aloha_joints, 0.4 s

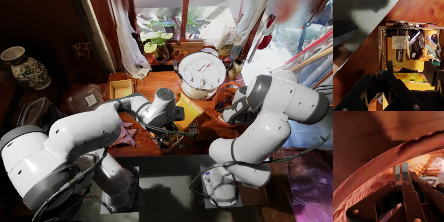R joints -37 8 10 -159 -35 167 17, 346 -441 24, -1 -12 -99, 21 97 -11, 8. L joints -46 -29 -4 -161 -3 133 -1, 222 12 198, 0 -1 -100, 74 67 0, 54. Camera -181 28 1105, 50 -2 -87, -5 -100 0
[-0.802, -0.503, -0.078, -2.815, -0.057, 2.317, -0.020, 0.60, -0.651, 0.142, 0.168, -2.768, -0.607, 2.920, 0.291, 0.09]

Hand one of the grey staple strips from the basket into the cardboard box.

[-0.802, -0.503, -0.078, -2.815, -0.057, 2.317, -0.020, 0.60, -0.640, 0.154, 0.139, -2.771, -0.667, 2.944, 0.334, 0.09]
